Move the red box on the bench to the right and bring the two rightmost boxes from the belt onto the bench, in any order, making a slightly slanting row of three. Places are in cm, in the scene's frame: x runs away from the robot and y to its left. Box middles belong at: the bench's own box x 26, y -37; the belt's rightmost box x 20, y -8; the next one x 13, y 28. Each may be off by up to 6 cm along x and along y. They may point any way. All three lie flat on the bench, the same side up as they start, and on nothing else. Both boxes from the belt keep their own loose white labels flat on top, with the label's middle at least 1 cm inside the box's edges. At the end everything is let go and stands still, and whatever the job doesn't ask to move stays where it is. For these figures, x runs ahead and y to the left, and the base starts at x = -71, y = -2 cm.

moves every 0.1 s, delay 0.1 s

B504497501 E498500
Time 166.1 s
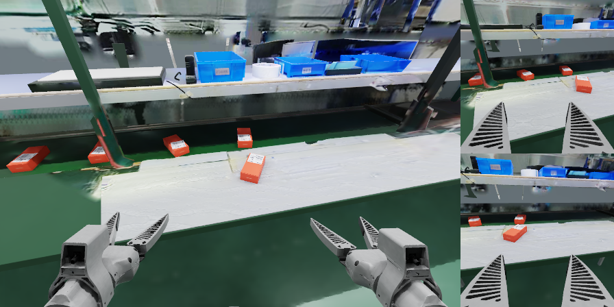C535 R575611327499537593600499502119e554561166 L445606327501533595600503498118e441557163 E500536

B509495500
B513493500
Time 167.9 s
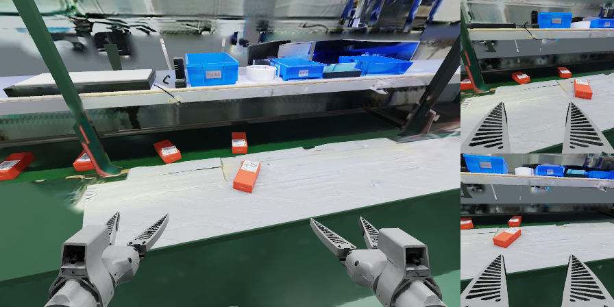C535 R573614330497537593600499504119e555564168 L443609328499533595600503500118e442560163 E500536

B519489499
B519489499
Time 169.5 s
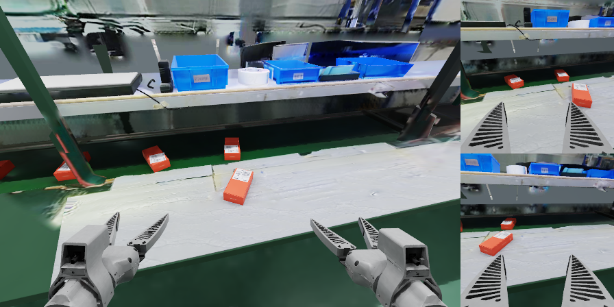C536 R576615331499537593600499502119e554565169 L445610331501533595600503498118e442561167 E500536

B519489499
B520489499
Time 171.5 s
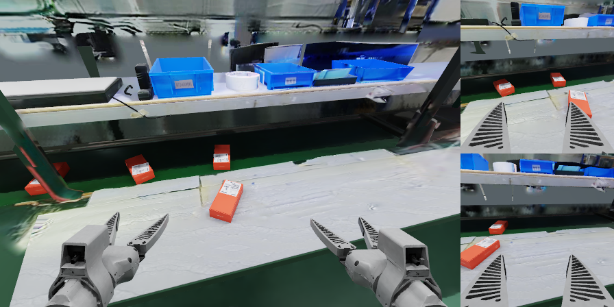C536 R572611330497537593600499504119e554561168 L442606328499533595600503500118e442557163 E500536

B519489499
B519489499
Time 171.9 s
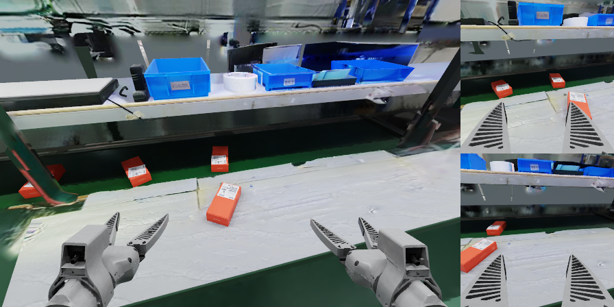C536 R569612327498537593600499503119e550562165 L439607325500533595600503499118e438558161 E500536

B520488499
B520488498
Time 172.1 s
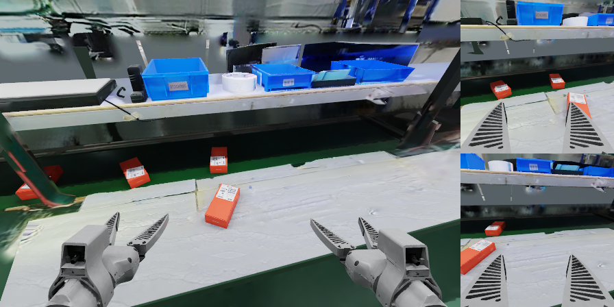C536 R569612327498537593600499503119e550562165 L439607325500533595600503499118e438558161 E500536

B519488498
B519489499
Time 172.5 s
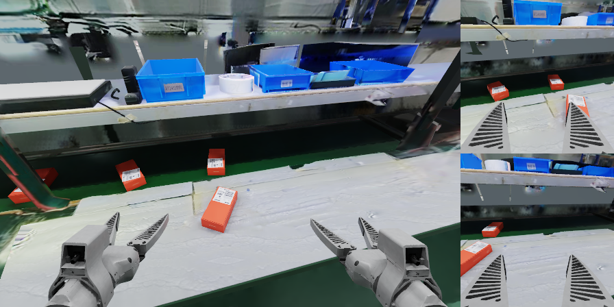C537 R573614326500537593600499501119e550564164 L443608327502533595600503497118e438560163 E500536

B519489499
B519489499
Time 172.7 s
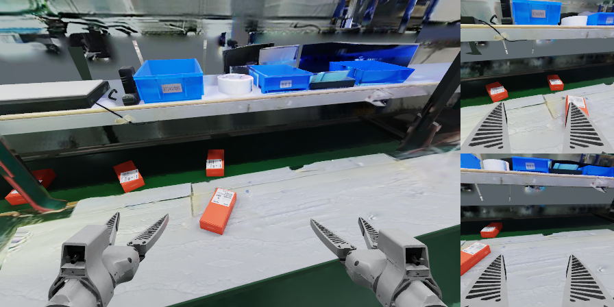C536 R574615328498537593600499503119e554565166 L443610327500533595600503499118e441561162 E500536

B519489499
B519489499
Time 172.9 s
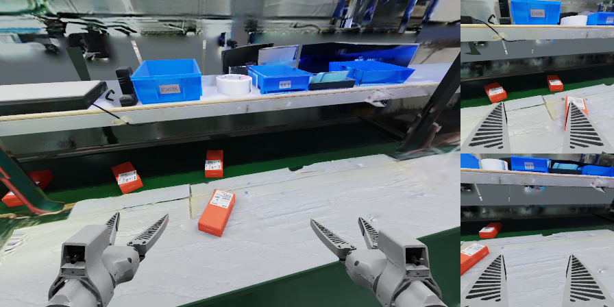C536 R577610323499537593600499501119e554560162 L446604324502533595600503497118e441555160 E500536

B519489498
B520489498
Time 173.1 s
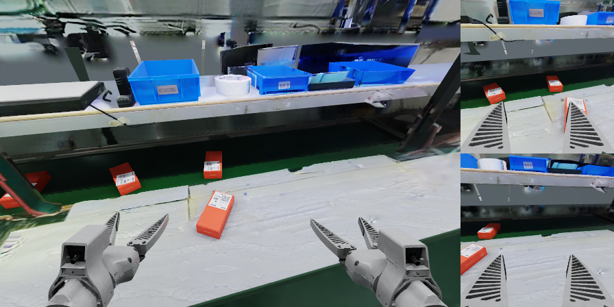C536 R573608327498537593600499502119e552559165 L442603327501533595600503498118e439554163 E500536

B520489499
B520489499
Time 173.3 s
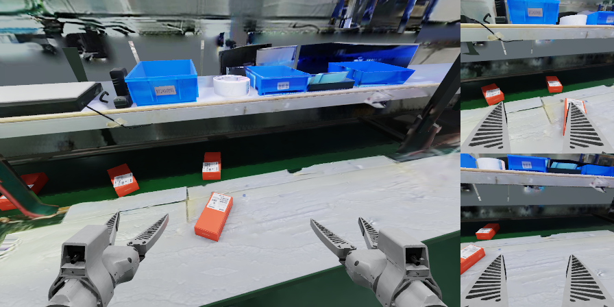C536 R575612329499537593600499502119e553562167 L444607329501533595600503498118e441558165 E500536

B519489499
B519489499
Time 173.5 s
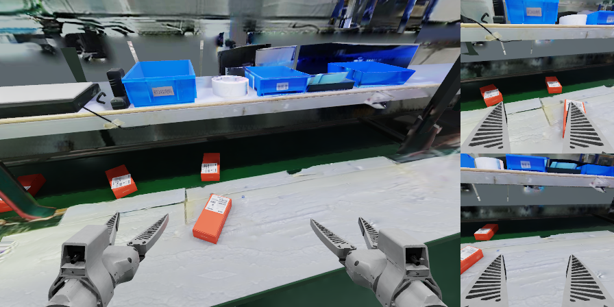C536 R574612328498537593600499502119e553562166 L444607327501533595600503498118e441558163 E500536

B519489498
B519489499
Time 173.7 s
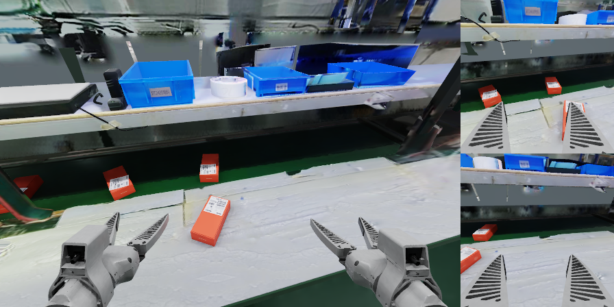C536 R573613328499537593600499502119e551563166 L443608328501533595600503498118e439559163 E500536

B519489499
B519489499
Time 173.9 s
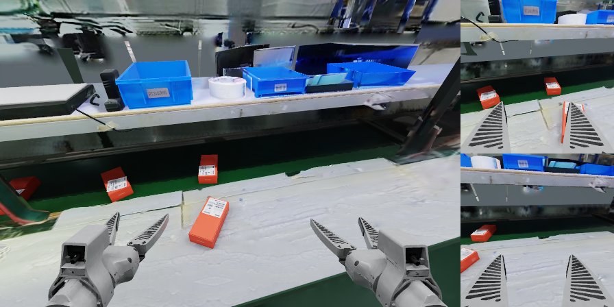C535 R575608335497537593600499503119e556558172 L445603333500533595600503499118e444554168 E500536

B519489498
B519489498
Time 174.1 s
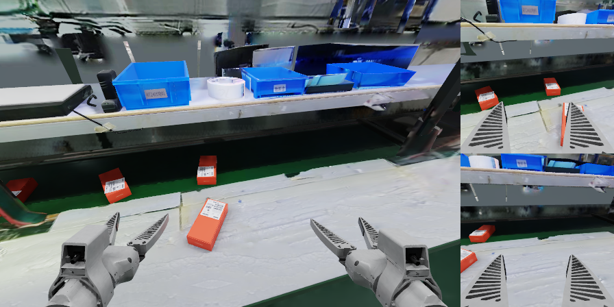C535 R574610330498537593600499502119e553560168 L443605329501533595600503498118e441556165 E500536

B520489499
B520489499
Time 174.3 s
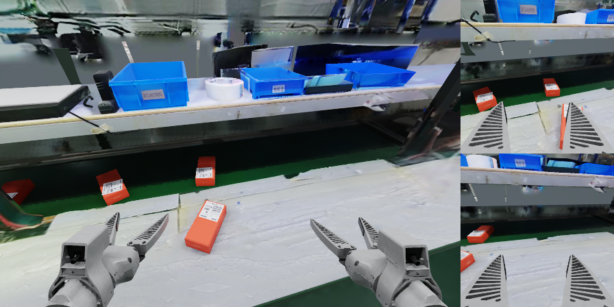C536 R571610328499537593600499502119e549560166 L440605328501533595600503498118e437556164 E500536

B520489499
B519489499
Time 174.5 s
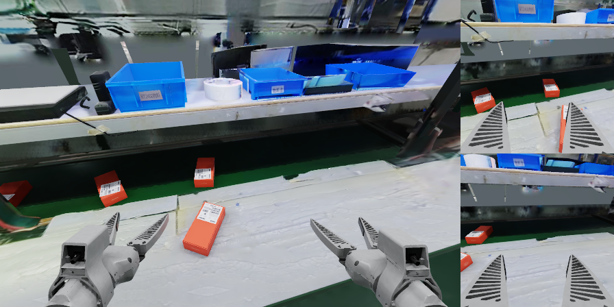C536 R569614330498537593600499502119e548564168 L438609329501533595600503498118e435560165 E500536

B519489499
B519489499
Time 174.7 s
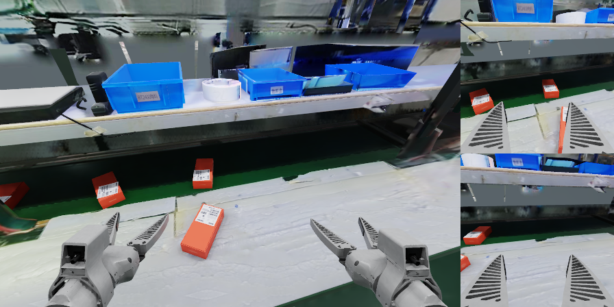C536 R576612325497537593600499503119e556562163 L445607324500533595600503499118e444558159 E500536

B519489498
B519489499
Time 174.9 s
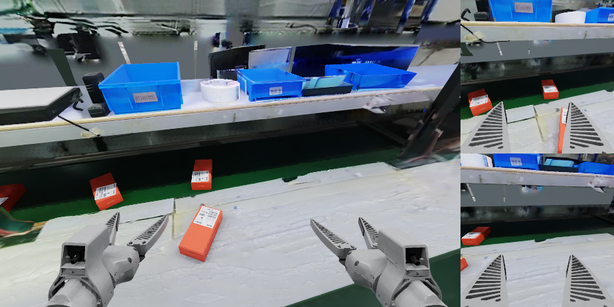C536 R574608330498537593600499502119e553558168 L444603329501533595600503498118e441554165 E500536

B519489499
B519489499
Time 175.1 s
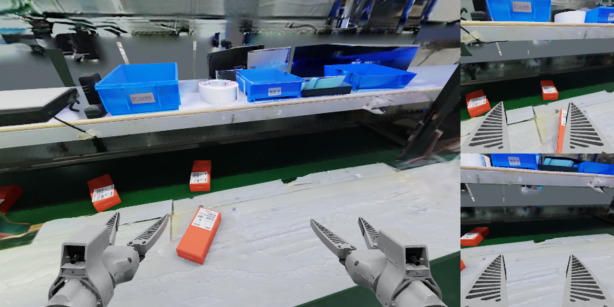C535 R574611328498537593600499502119e553561166 L444606328501533595600503498118e441557163 E500536

B519489498
B519489498
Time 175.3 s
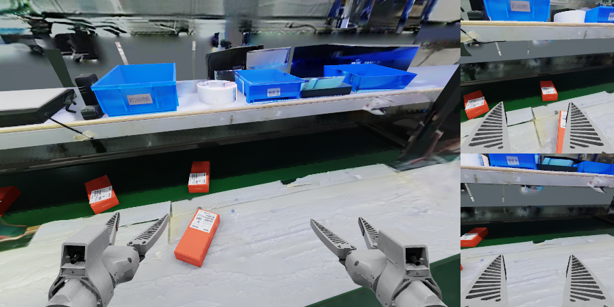C536 R572613329498537593600499502119e551563167 L442608328501533595600503498118e439559164 E500536

B520489499
B520489499
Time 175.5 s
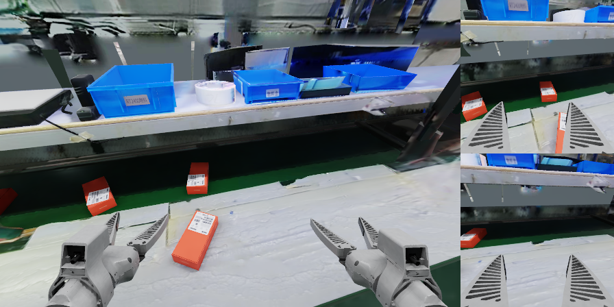C535 R575609330497537593600499504119e556559168 L444604328500533595600503499118e444555164 E500536

B520489499
B515491499
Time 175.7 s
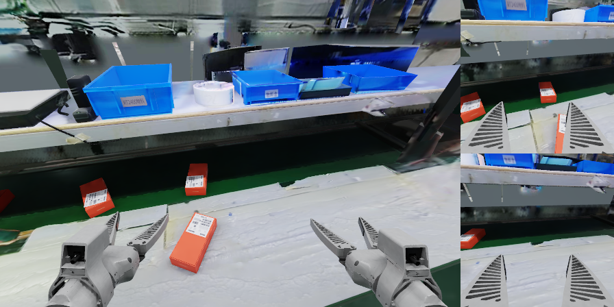C535 R571610329499537593600499501119e548560167 L441605330502533595600503497118e436556165 E500536

B511493499
B506496499
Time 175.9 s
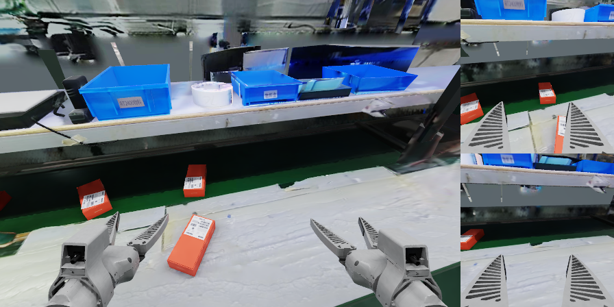C535 R573610329499537593600499501119e550560167 L443605330502533595600503497118e438556165 E500536

hold
hold
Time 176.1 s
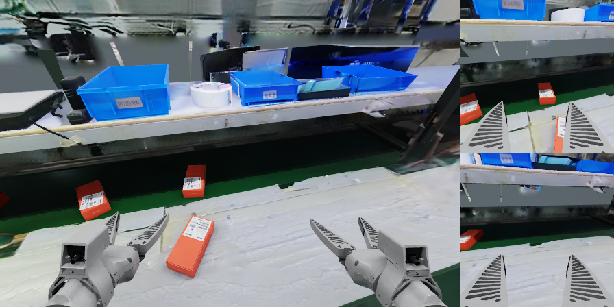C535 R573610328499537593600499501119e550560167 L442605329502533595600503497118e438556165 E500536

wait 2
L505507501498502500500
L510515503495503501500
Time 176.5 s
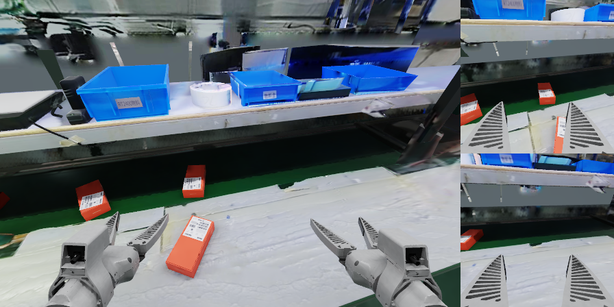C535 R573610328499537593600499501119e550560167 L443606329502534594600503496118e437557166 E500536

L518526506491506501500
L523533509489508501500
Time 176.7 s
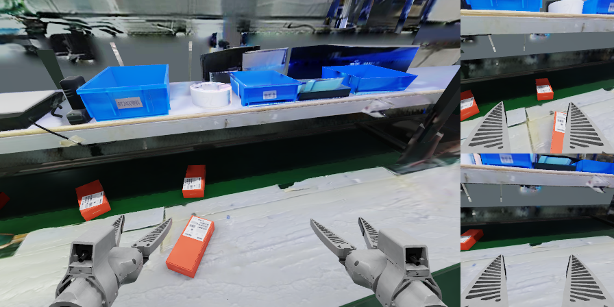C535 R573610328499537593600499501119e550560167 L446612330505540591600503493118e435561168 E500536

L528539511488510502500
L531541512487511502500
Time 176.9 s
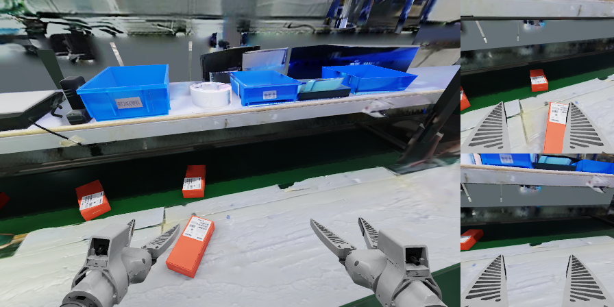C535 R573610328499537593600499501119e550560167 L451620331511548587599503486118e431570174 E500536

L530541512487510502500
L527537513488509502500
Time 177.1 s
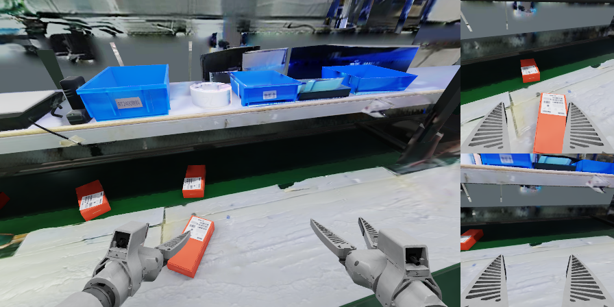C535 R573610328499537593600499501119e550560167 L458629333516557580598502479118e426579184 E500536

L521530511491508502500
L517524510493506502500
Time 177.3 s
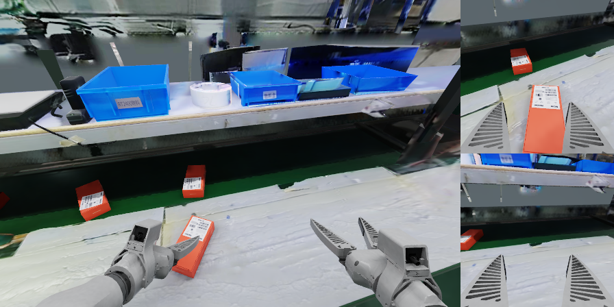C535 R573610328499537593600499501119e550560167 L462636334520563575596501473118e424586193 E500536

L513517507494504501500
L507511506496503500500
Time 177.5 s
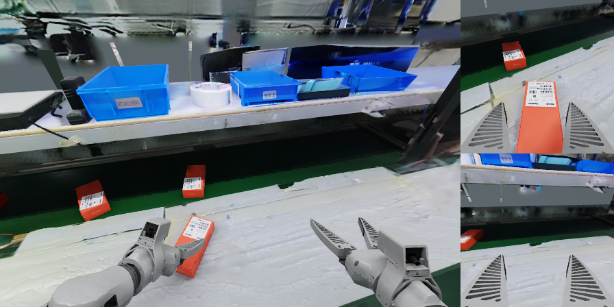C535 R573610328499537593600499501119e550560167 L465641335521567571596501470118e422590199 E500536

L505505503
L502502501
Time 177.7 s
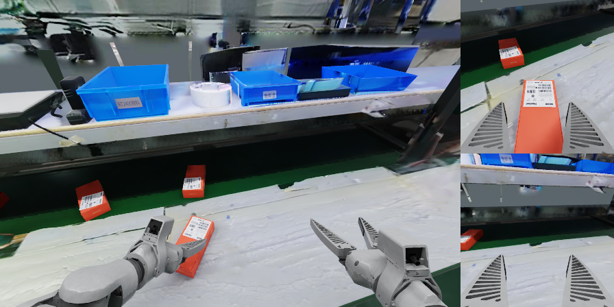C535 R573610328499537593600499501119e550560167 L466642336523568570595500469118e422592202 E500536

hold
hold
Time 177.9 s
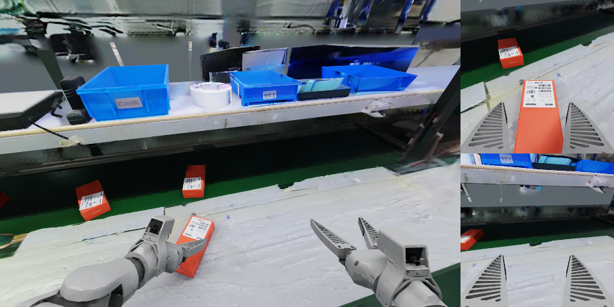C535 R573610328499537593600499501119e550560167 L466642336523568570595500469118e422592203 E500536

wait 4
L503508505499500501500
L505516511
L504520516498500502500
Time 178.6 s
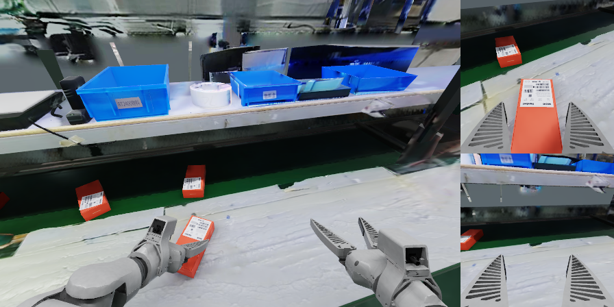C535 R573610328499537593600499501119e550560167 L468645338523569569595500468118e422594205 E500536

L504522519497500502500
L502517517
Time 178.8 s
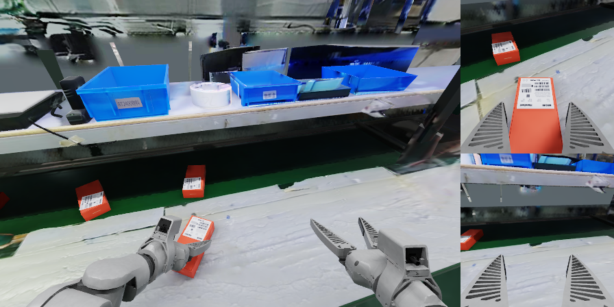C535 R573610328499537593600499501119e550560167 L470650340523571567595500468118e422596210 E500536

L501512514
L500506508500499501460
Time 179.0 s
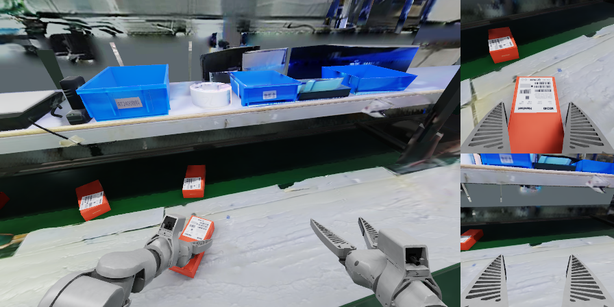C535 R573610328499537593600499501119e550560167 L470653343523572566595500468118e423597213 E500536

L499501504500499501460
L499499502500500501460
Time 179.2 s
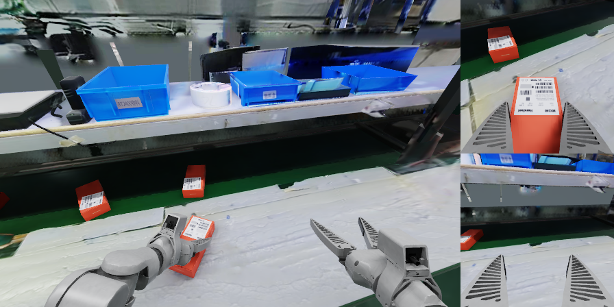C535 R573610328499537593600499501119e550560167 L470653344522572566595500468104e423598214 E500536

L498499501500500500460
L498499501501500500460
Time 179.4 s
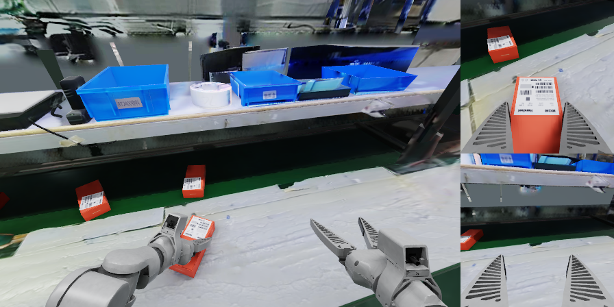C535 R573610328499537593600499501119e550560167 L470653344522572566595500468104e423598214 E500536

L499498501
L500492502
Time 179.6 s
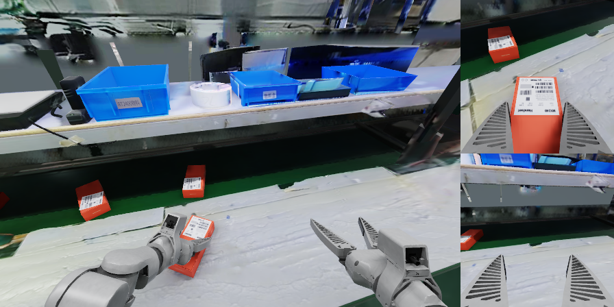C535 R573610328499537593600499501119e550560167 L470653344522572566595500468104e423598214 E500536

L500485503
L501482505
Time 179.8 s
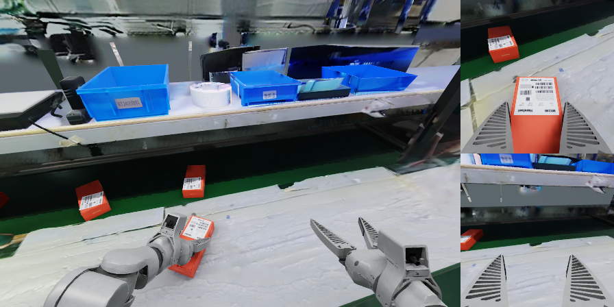C535 R573610328499537593600499501119e550560167 L470652344522572566595500468104e423598215 E500536

L502484505
L502490503
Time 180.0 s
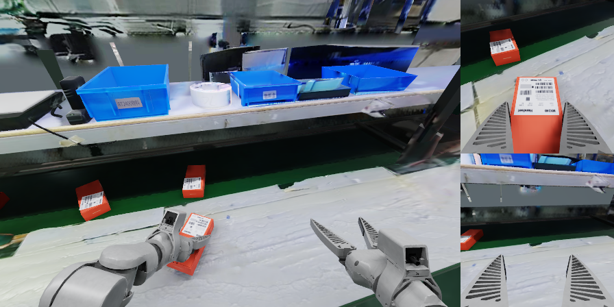C535 R573610328499537593600499501119e550560167 L469649344521572566595501468104e423599217 E500536

L502494502
L502497501
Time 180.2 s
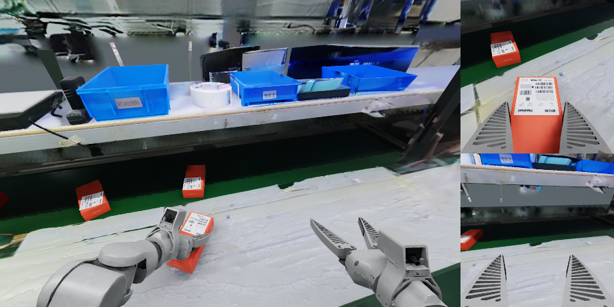C535 R573610328499537593600499501119e550560167 L469649344521572566595501468104e423599217 E500536

L502497501
L502497501
L502497501
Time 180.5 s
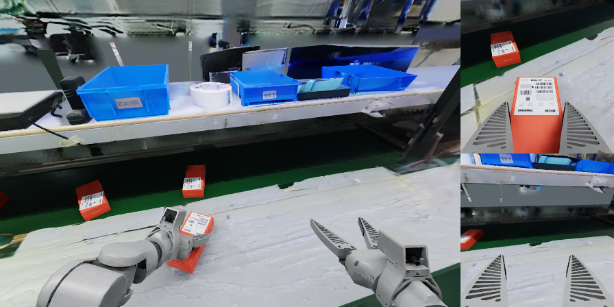C535 R573610328499537593600499501119e550560167 L470648345522572566595501468104e423599217 E500536

L502498501
hold
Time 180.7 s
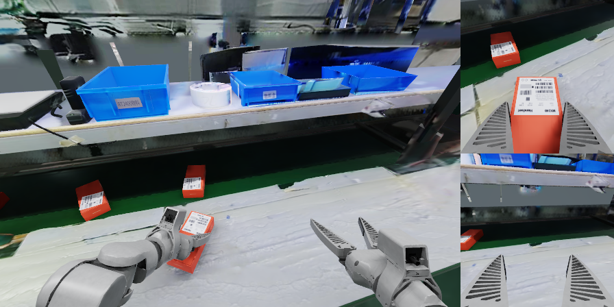C535 R573610328499537593600499501119e550560167 L470648345522572566595501468104e423599217 E500536

hold
L508498505500501500490
L515497510500503500490
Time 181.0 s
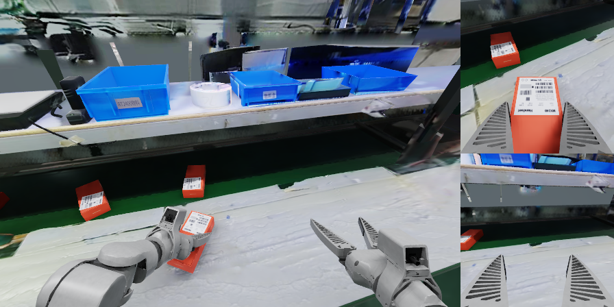C535 R573610328499537593600499501119e550560167 L472647345523571566594500467104e424600219 E500536

L524497519499505501490
L532496525499507501490
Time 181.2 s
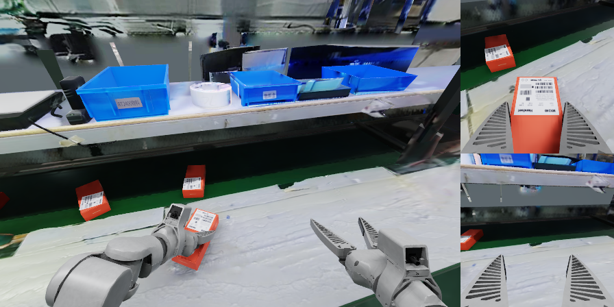C535 R573610328499537593600499501119e550560167 L477647348526571565593500464104e424601224 E500536

L538495530499509501490
L538495534499509503490
